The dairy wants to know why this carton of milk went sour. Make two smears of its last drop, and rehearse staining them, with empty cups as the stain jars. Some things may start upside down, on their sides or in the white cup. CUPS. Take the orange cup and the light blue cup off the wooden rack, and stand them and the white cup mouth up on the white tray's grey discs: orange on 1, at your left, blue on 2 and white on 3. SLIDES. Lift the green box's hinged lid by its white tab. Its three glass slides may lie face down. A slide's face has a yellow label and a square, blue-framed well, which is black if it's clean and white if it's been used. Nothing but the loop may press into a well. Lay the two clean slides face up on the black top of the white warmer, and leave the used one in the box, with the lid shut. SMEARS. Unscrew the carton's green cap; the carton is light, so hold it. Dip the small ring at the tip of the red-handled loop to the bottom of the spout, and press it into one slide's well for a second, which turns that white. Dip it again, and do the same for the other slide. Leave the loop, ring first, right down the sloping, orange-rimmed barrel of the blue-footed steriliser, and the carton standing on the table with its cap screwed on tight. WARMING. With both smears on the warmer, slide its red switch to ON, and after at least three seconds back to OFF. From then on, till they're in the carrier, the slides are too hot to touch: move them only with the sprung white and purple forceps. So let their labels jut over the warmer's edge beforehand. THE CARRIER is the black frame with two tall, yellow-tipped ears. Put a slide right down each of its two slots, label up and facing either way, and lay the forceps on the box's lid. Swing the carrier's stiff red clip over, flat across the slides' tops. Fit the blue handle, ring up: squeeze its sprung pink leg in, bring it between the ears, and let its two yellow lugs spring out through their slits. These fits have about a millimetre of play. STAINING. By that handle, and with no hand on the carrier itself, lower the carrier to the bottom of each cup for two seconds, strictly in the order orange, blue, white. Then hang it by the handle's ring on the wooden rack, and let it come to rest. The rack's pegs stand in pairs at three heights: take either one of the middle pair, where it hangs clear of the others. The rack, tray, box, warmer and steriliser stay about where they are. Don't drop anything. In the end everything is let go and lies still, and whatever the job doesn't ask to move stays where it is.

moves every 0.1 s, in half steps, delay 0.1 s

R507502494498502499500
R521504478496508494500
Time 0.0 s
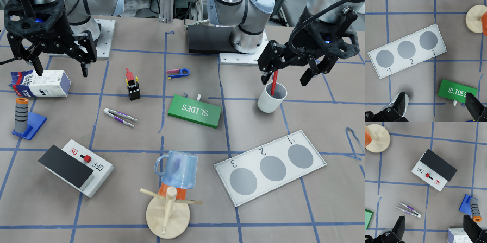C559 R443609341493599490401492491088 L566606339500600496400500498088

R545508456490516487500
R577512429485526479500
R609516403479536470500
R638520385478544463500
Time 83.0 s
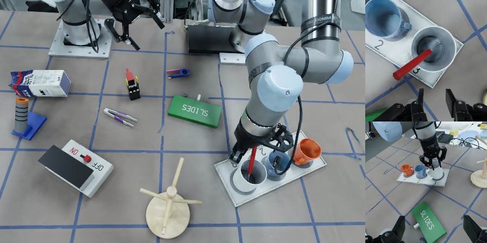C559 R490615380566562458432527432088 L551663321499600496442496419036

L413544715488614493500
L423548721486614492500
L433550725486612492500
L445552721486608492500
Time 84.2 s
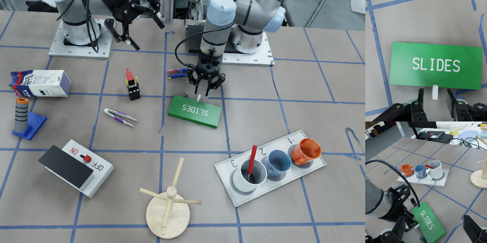C559 R490615380566562458432527432088 L532678387496599483403499523036

L499506519498508499500
L500504511
L500504506
L500504504
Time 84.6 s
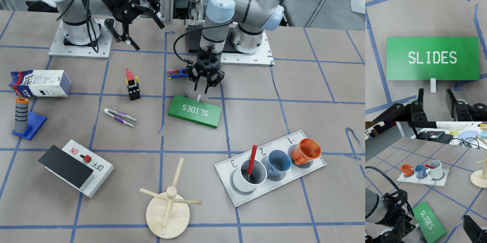C559 R490615380566562458432527432088 L532679390495598483404500527036

L500502504
hold
hold
hold
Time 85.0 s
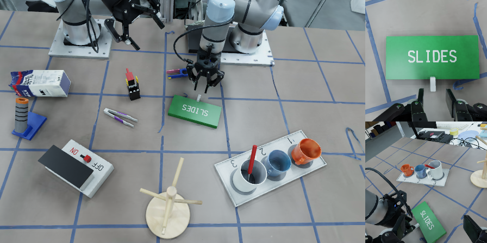C559 R490615380566562458432527432088 L532679391495598483404500528036

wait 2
L499508497
L500516496
L498524493
L500528494
L500528496
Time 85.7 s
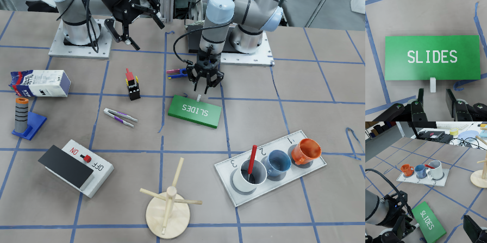C559 R490615380566562458432527432088 L532681390495598483404500528036

L500526496
L500524496
L500520496
L500518496
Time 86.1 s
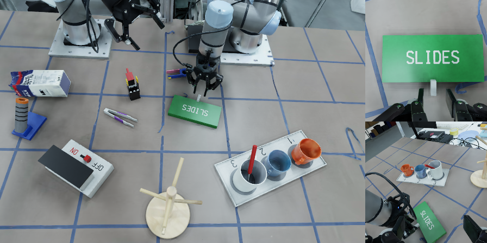C559 R490615380566562458432527432088 L532684390495598483404500528036

L501516496
L501516498
L501516498
L501514498
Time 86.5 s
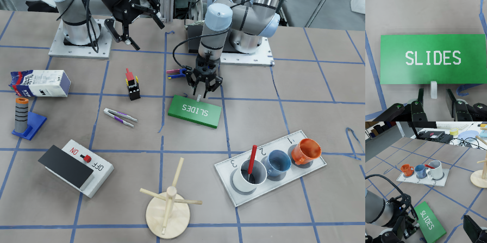C559 R490615380566562458432527432088 L532686389495598483404500528036

L501514498
L501512498
L501512498
L499510497
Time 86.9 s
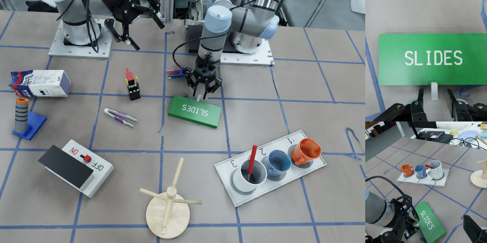C559 R490615380566562458432527432088 L532687389495598483404500528036

L499510497
L499510497
L501510498
L501510498
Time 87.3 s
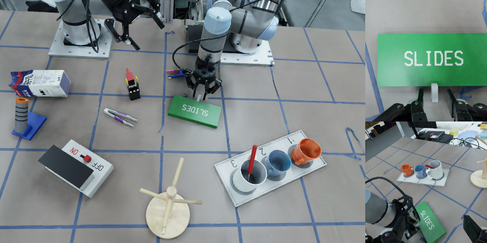C559 R490615380566562458432527432088 L532688389495598483404500528036

L501510498
L501510498
L501508498
L500508500
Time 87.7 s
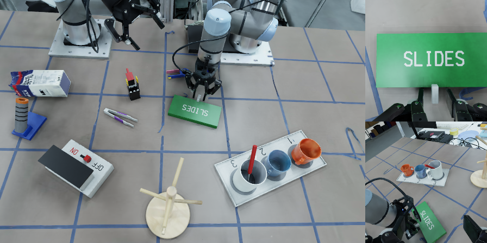C559 R490615380566562458432527432088 L532689389495598483404500528036

L500506500
L500504500
hold
hold
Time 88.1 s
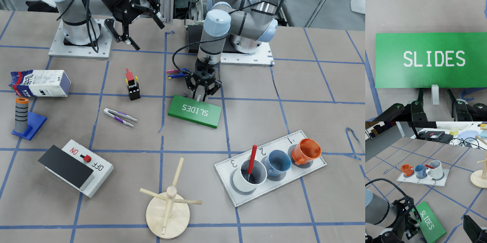C559 R490615380566562458432527432088 L532690389495598483404500528036

hold
L500502500502500501464
L500502500502500501464
L500500500502500501464
hold
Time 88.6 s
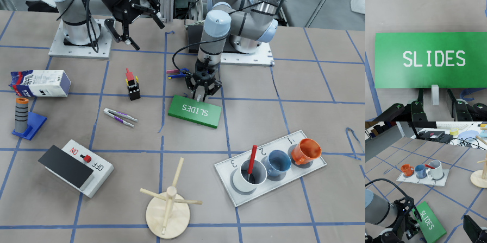C559 R490615380566562458432527432088 L532690389495598483404500528031

L499498497500500500475
L499498497500500500490
L499498497498500499490
L499498497498500499490
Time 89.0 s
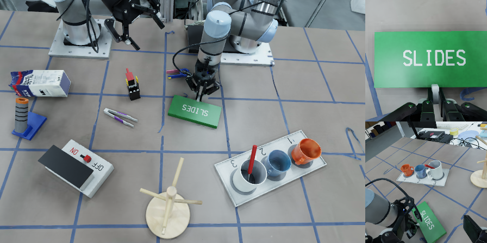C559 R490615380566562458432527432088 L532690389495599484404500528011

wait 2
L500494500508500497490
L500488500515500495490
L501476498529500492490
L499466497539500489490
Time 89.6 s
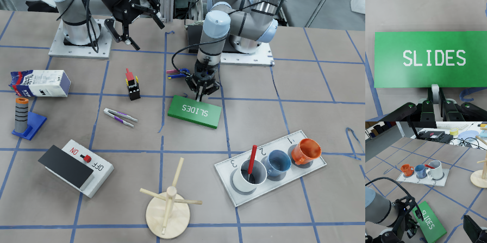C559 R490615380566562458432527432088 L532689388497599487404500528011

L499468497536500491490
L500464496539500488490
L498462493543500489490
L498468495539500489490
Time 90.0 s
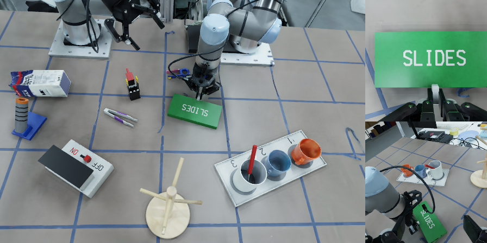C559 R490615380566562458432527432088 L532686388500600500404500528011

L497464490541500488490
L497464490544500487490
L497468490539500489490
L496466488541500488490
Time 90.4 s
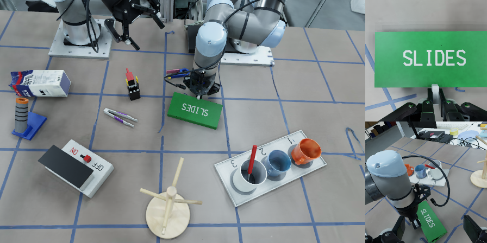C559 R490615380566562458432527432088 L531681386505598517404500528011

L495466485546500488490
L497470486539500489490
L496470483543500489490
L495468481546500488490
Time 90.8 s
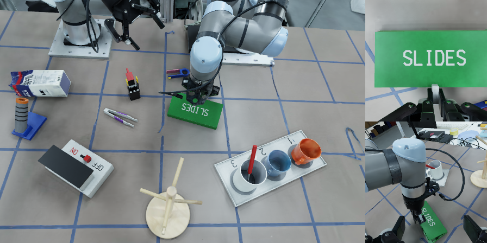C559 R490615380566562458432527432088 L530677384511593535404500528011

L494474483539500488490
L494472478544500487490
L492472476544500487490
L494476478539500489490
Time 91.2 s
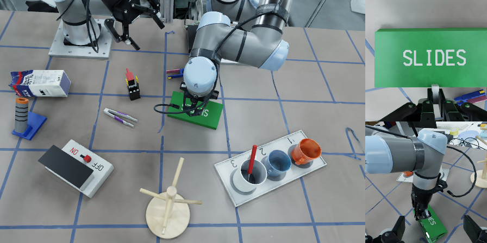C559 R490615380566562458432527432088 L530674382515586549404500528011

L495480481533498492490
L497486486526498493490
L498490488522498494490
L499492491517500494490
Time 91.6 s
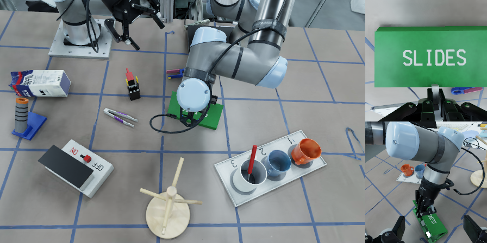C559 R490615380566562458432527432088 L529671379518577561404500528011

L498494493515500495490
L498494493514500497490
L498496493512500496490
L498496495512500498490
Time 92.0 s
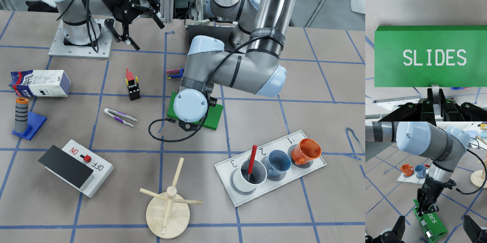C559 R490615380566562458432527432088 L529670378519573566404501528011

L500496496512500498490
L500496496510500497490
L500496496510500497490
L500496496510500497490
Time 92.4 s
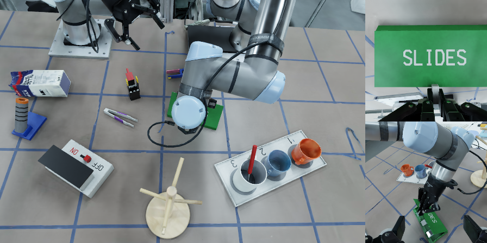C559 R490615380566562458432527432088 L528670377520570569404501528011

L500496496510500497490
L500496496512500498490
L498498495512500498490
L498498495510498497490
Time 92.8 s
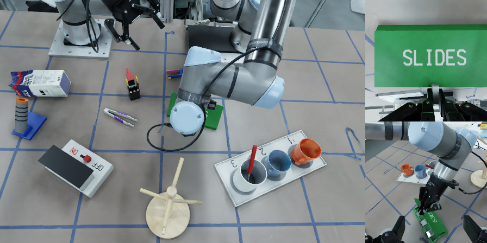C559 R490615380566562458432527432088 L528669376521567571404501528011

L499498497507498498490
hold
hold
hold
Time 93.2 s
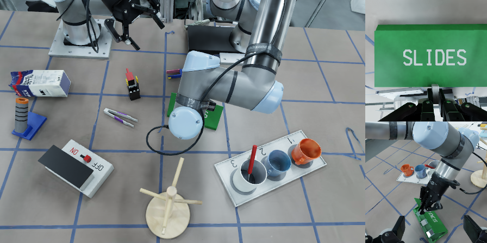C559 R490615380566562458432527432088 L528669376521565573404501528011

hold
hold
L502500501502500501526
L502500501502500501526
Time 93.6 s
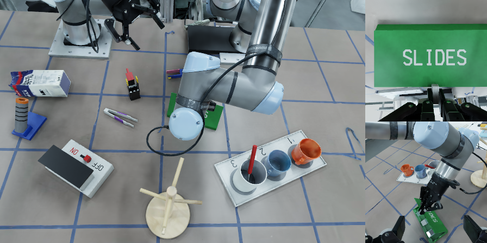C559 R490615380566562458432527432088 L528669376521565573404500527011

L500500500502500501526
L500500500500502500526
L497492490500502500520
L495484481
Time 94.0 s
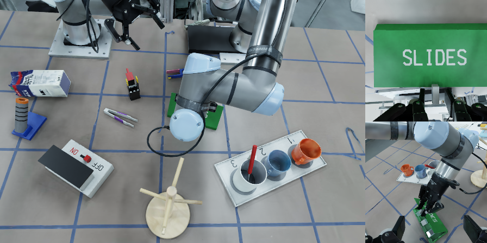C559 R490615380566562458432527432088 L528669376521564574404500527037

L491478473
L492480476
L491476473
L491474473
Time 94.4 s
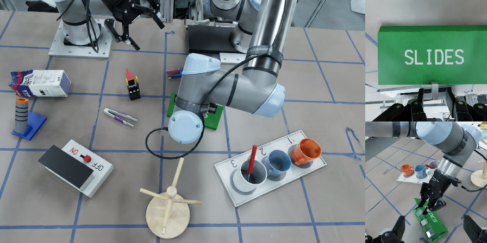C559 R490615380566562458432527432088 L528667373521564574404500528037

L491474473
L494480478
L495488485
L497492492
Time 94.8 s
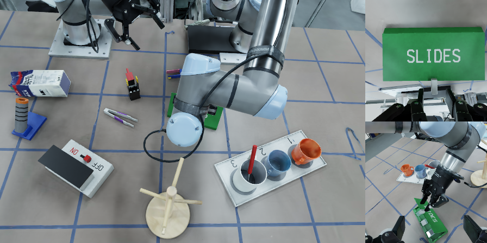C559 R490615380566562458432527432088 L527664370521564574404500528037

L497496497
hold
hold
hold
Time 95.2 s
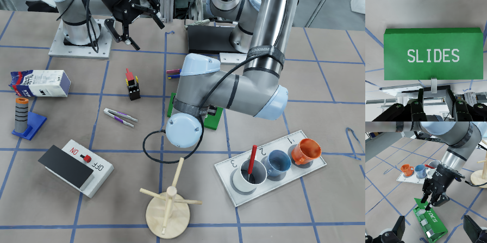C559 R490615380566562458432527432088 L526663370522564574404500528037

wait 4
R494500487503504503500
R475498454513514510500
R451494416526526521500
R429490386538536530500
R417488379541540533500
R423488394535536531500
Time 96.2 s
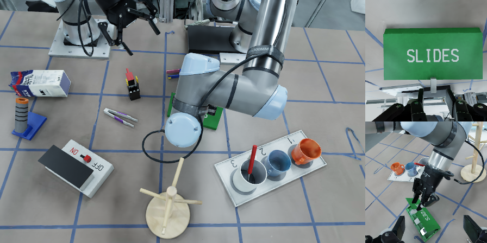C559 R485614371558570458424527441088 L526663370522564574404500528037

R443492428525526523500
R464494456516516515500
R481496477508508507500
R491498490505504504500
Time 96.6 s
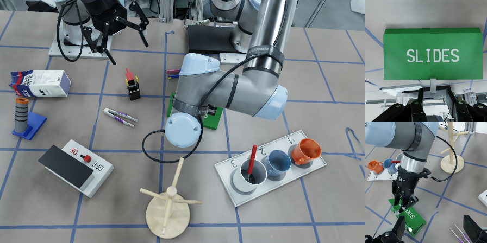C559 R478613361545580461415525454088 L526663370522564574404500528037

R498498495
R499500497
hold
hold
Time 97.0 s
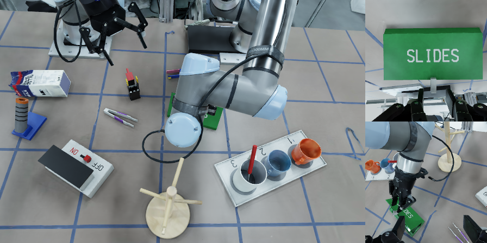C559 R477613360543582462414525456088 L526663370522564574404500528037

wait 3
L500500500496500500500
L500498500485500505500
L500496500471500508500
L500492500454500514500
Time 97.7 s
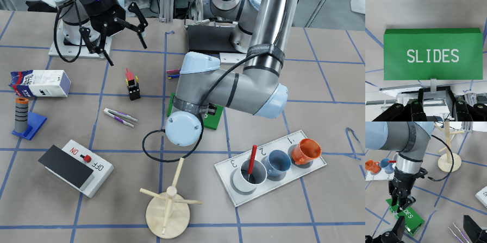C559 R477613360543582462414525456088 L526663370521566572404500528037

L502486501440500517500
L501480503432500520500
L500476504430500520500
L500476504437500518500
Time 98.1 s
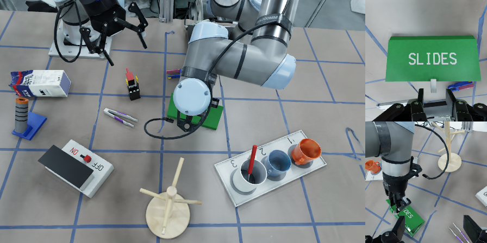C559 R477613360543582462414525456088 L526662370516582555404500528037

L500480504449500514500
L501486503466500510500
L501492503481500505500
L499496502490500503500
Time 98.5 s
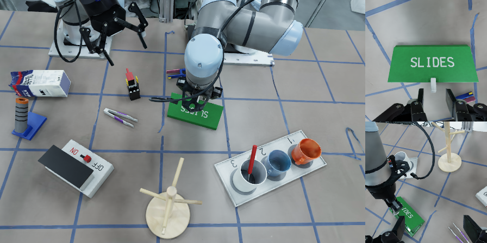C559 R477613360543582462414525455088 L527659370510593535404500528037

hold
hold
L499500502496500500500
L501504503488500504500
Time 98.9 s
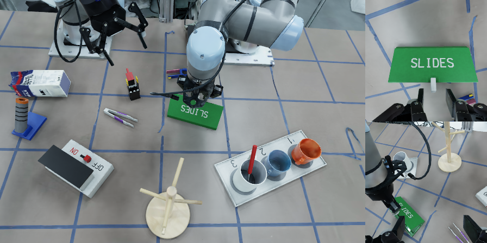C559 R477613360543582462414525455088 L527659370510594533404500528037

L502506505476500508500
L503508510461500511500
L505506515449500514500
L505504519441500518500
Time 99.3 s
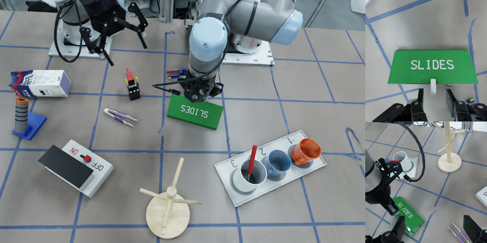C559 R477613360543582462414525455088 L527660371507598521404500528037

L508500524437500518500
L508496529439500519500
L508494529446500517500
L508494524458500514500
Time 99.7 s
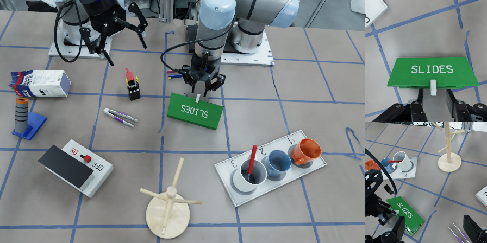C559 R477613360543582462414525456088 L527660374500600498404500528037

L506496517473500509500
L505498510483500504500
L502498505493500502500
hold
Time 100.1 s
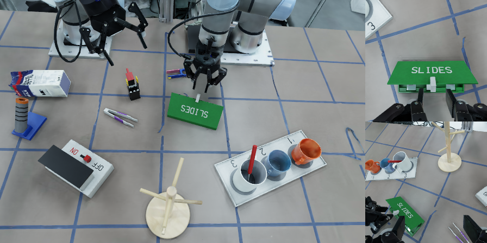C559 R477613360543582462414525455088 L528659376495599484404500528037

hold
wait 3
L500510500497500501500
L499518497493500502500
L499524497490500503500
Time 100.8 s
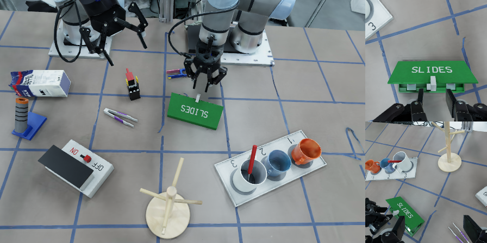C559 R477613360543582462414525456088 L528659376495598483404500528037

L499528497490500503500
L499528497490500503500
L499528497493500502500
L499526497493500502500
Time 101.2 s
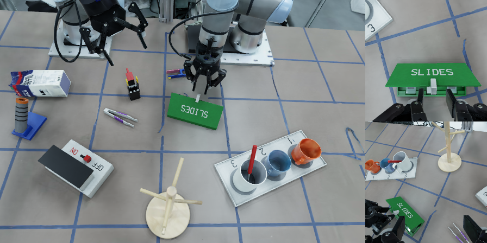C559 R477613360543582462414525456088 L528662376494598479404500528037

L499524497
L499522497
L499520497
L499518497497500501500
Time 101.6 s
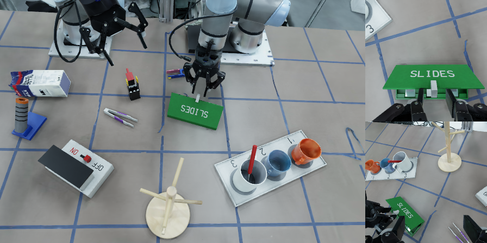C559 R477613360543582462414525456088 L528665375494597477404500528037

L501516498
L500514500
L500512500
L501512498
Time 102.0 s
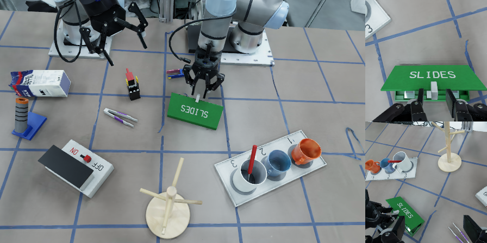C559 R477613360543582462414525455088 L528667375494597476404501528037

L499510497
L499510497
L499510497
L501510498
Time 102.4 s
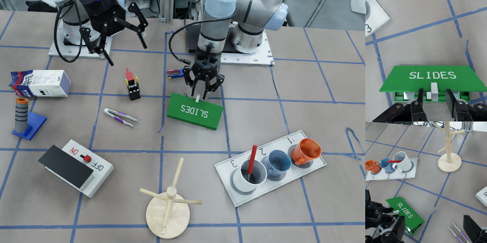C559 R477613360543582462414525455088 L528668375494597476404500528037

L501510498
L501510498
L501510498
L501510498
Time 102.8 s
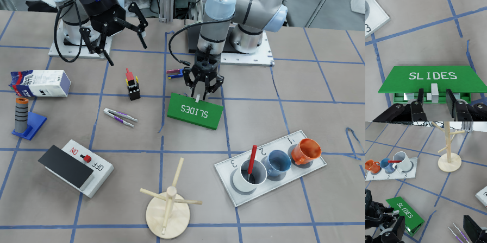C559 R477613360543582462414525455088 L528669375494597476404500528037

L498510499
L498508499
L500506500
L500504500
